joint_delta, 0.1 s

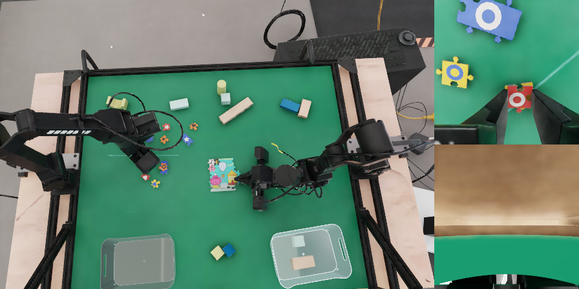R joints 11 116 21 68 15 8, -25 -73 10, 10 90 -43, -99 12 0, 0. L joints 19 91 44 -43 0 -24, 76 239 14, 0 0 -100, -74 -67 0, 19. Camera -204 -12 971, 29 0 -96, -5 -100 -1

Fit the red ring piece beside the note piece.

R502500499488501500500 L500491506487500500494
